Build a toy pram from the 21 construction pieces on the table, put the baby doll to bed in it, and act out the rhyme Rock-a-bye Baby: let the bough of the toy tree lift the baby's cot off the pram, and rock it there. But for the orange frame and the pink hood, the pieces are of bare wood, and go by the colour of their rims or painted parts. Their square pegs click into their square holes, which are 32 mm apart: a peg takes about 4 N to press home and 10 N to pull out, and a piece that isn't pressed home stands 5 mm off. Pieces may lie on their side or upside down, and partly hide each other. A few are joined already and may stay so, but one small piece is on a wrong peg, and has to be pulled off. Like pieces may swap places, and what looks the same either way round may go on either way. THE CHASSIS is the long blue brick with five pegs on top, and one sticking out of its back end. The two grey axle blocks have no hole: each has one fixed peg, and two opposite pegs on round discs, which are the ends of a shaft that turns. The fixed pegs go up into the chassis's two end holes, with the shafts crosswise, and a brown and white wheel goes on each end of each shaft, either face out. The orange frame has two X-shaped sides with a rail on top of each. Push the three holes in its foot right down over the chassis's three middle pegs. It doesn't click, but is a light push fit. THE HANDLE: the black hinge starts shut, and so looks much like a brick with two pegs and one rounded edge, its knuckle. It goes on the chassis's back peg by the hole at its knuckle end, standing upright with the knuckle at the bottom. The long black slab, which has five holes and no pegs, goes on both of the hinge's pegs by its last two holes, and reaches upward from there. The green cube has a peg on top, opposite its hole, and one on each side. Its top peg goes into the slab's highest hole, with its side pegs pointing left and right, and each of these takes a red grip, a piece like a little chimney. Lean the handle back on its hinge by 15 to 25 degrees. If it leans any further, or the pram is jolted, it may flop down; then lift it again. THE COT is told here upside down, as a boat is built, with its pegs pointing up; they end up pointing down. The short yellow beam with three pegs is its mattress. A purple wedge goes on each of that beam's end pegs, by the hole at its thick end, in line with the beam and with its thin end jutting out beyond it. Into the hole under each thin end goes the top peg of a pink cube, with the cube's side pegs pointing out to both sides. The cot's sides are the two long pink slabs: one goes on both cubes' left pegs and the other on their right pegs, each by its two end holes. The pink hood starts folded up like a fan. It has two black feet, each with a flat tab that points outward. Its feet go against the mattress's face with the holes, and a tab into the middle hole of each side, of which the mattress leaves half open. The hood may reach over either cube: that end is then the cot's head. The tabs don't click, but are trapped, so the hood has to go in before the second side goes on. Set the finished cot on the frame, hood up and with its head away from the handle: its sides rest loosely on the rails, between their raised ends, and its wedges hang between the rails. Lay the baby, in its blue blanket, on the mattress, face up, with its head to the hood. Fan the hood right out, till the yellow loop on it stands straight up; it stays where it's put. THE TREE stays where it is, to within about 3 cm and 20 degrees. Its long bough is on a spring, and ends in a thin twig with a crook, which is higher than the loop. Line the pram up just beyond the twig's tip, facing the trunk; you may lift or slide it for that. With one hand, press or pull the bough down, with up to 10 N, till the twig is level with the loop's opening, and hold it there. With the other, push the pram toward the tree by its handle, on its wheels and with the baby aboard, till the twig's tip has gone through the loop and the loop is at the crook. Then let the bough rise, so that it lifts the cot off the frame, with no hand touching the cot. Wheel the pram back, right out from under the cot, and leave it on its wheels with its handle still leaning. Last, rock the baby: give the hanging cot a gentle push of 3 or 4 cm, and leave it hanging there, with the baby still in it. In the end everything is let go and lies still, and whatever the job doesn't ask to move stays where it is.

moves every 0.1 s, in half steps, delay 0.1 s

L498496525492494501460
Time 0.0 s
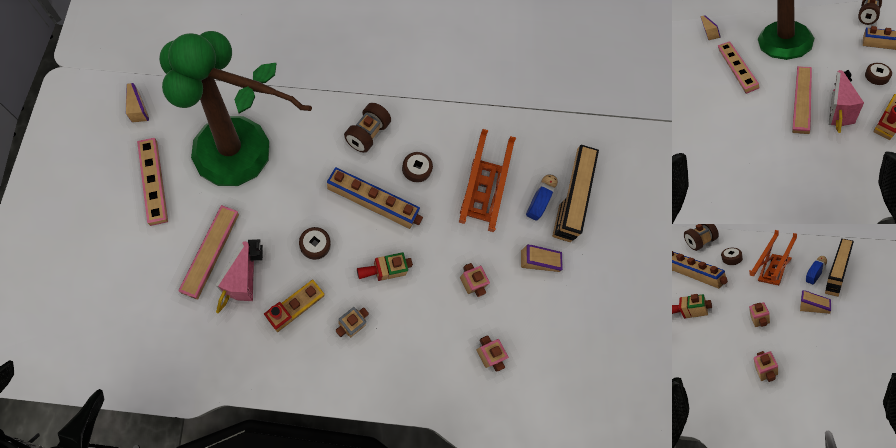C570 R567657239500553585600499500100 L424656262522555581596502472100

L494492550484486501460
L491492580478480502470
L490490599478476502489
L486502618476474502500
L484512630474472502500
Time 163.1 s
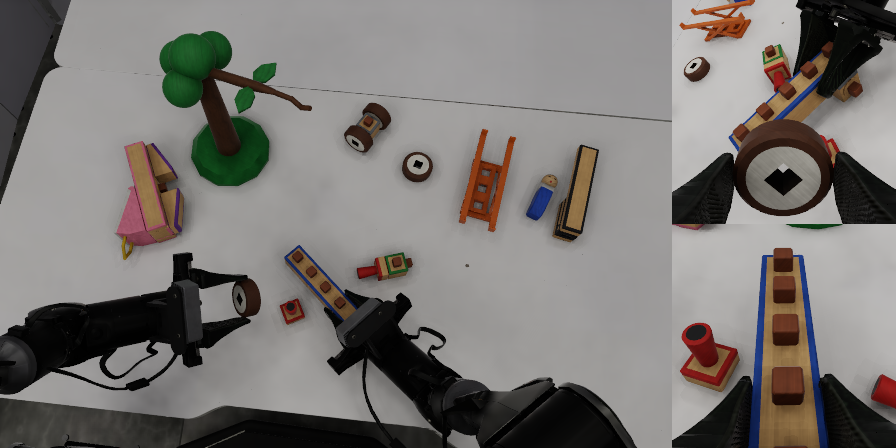C570 R502705294442550564575501566031 L471684291581551529507540409051

R524576470479500481490
R527582465476500479490
R529588463474500480490
R532594460472500478490
R533600456470500476490
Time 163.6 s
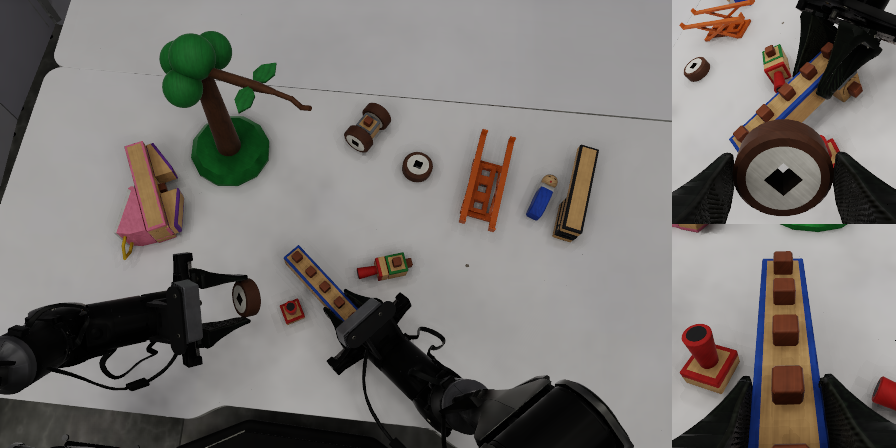C570 R502705294441548565575501567031 L471684291581551529507540409051

R535600456470500474490
R535596456472500478490
R537594454476500479490
R537596454469500481490
R535596456458500480490
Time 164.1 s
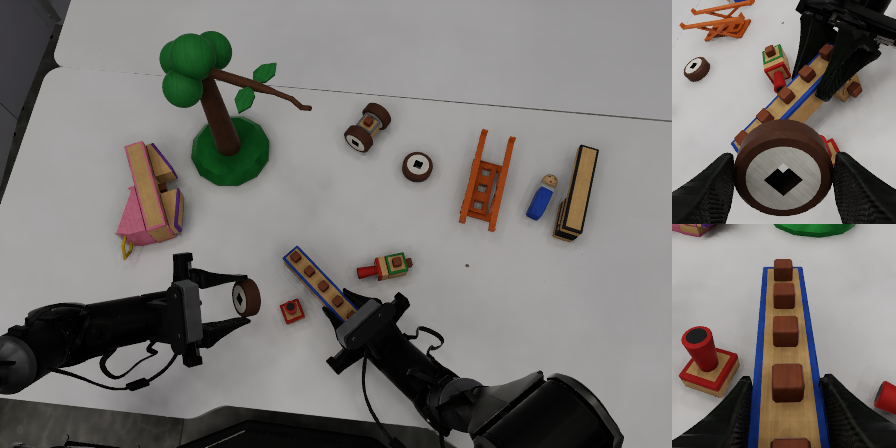C570 R501705294440546566574501567031 L471684291581551529507540409051

R535598456457502472490
R535602452457500462490
R534600448469500460490
R536596446480498463490
R541594451477500473490
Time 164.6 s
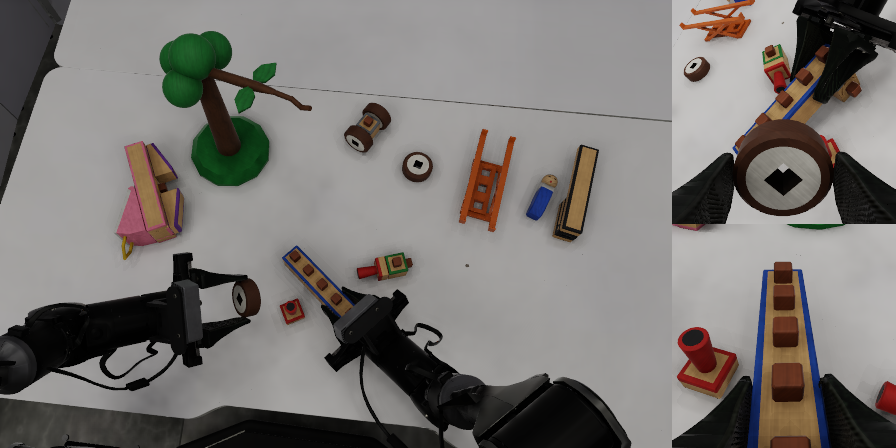C570 R501705295442550564575501567031 L471684291581551529507540409051

R541592453471500480490
R537586456469500481490
R534578458473500480490
R532572460475500482490
R529566465477500483490
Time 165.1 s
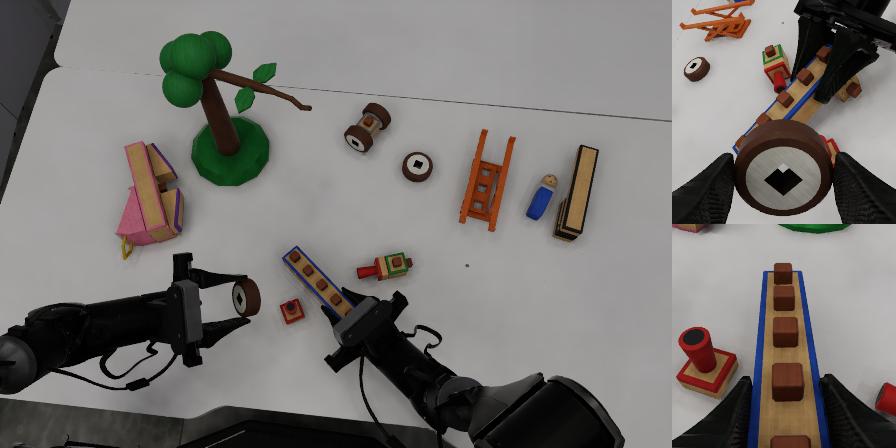C570 R501705295441548565575500567031 L471684291581551529507540409051

R527560467479500483490
R526554470479500485490
R522546474482500487490
R521540476484500488490
R519534479486500490490
R515528481489500492490
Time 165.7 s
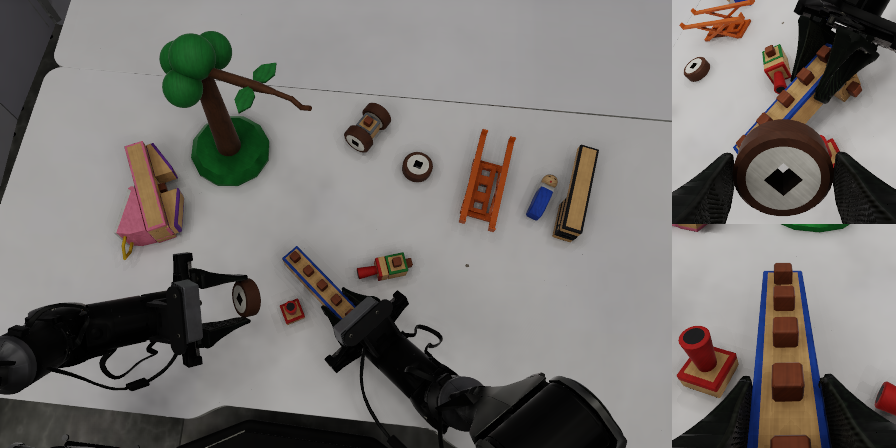C570 R501705294441549565574500567031 L471684291581551529507540409051

R514524484491500493490
R512518486493500495490
R508512489493500497490
R508514489493500495490
R509514491495500495490
R507514491495500497490
